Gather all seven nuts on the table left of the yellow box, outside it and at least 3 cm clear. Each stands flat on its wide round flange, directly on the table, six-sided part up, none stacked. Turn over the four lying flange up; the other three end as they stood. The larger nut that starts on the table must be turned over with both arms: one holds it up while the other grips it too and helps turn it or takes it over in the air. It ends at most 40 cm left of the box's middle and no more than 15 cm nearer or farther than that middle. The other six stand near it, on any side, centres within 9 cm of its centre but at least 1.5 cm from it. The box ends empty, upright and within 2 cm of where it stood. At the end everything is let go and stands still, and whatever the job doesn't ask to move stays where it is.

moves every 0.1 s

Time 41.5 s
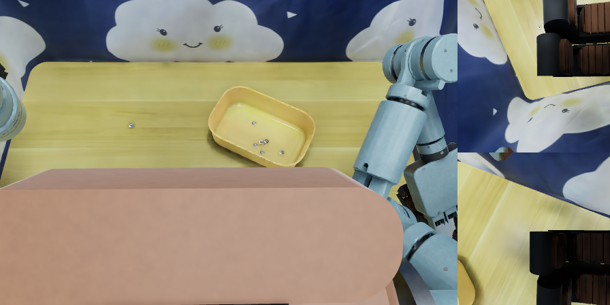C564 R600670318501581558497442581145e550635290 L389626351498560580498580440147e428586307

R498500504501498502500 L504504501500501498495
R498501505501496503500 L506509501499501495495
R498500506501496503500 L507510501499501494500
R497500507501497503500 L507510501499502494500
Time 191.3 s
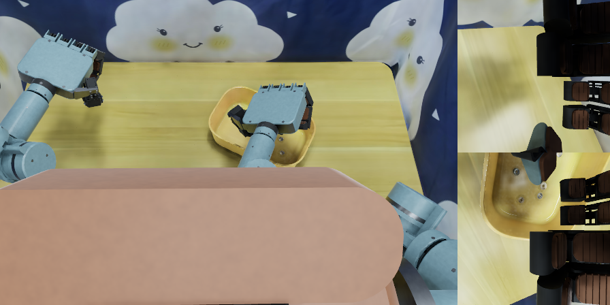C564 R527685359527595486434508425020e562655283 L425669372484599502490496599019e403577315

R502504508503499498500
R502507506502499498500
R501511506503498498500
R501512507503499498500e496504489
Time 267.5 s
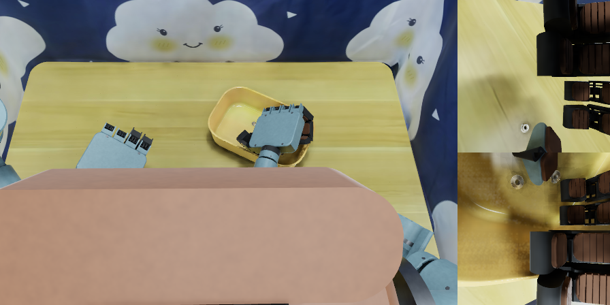C564 R535708362543590493440522423019e557658272 L448690335470594516501484599020e404623314

R500502500e495498497
hold
R500500500
hold
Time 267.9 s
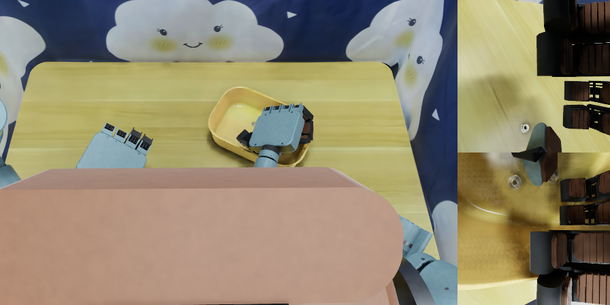C564 R535708363543590493441522423019e556657272 L448690335470594516501484599020e404623314

hold
hold
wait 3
R500501500
R500502500
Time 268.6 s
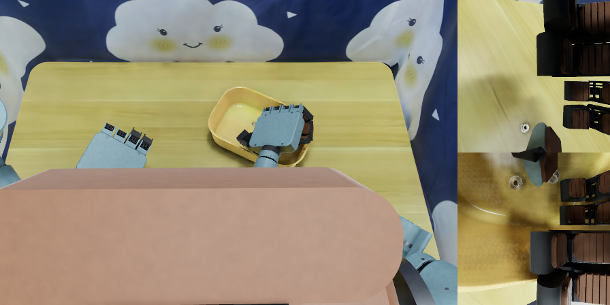C564 R535708363543590493440522423018e556657272 L448690335470594516501484599020e404623314

hold
R500501500
R500502500
hold
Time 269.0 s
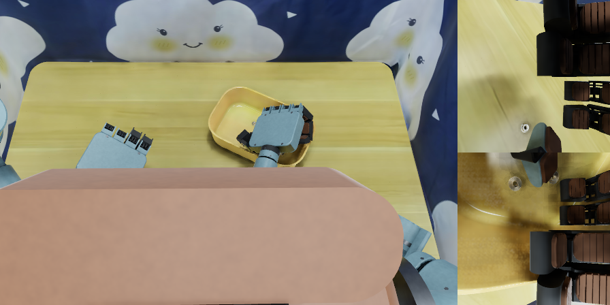C564 R535708363543590493440523423018e556657272 L448690335470594516501484599020e404623314

hold
hold
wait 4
R500501500
R500502500
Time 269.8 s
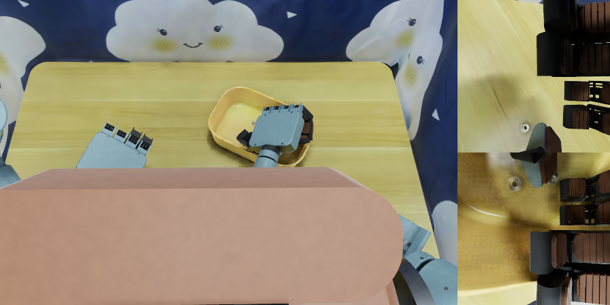C564 R535708363543590493440523423018e555657272 L448690335470594516501484599020e404623314

hold
hold
hold
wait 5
R500502500500500500490
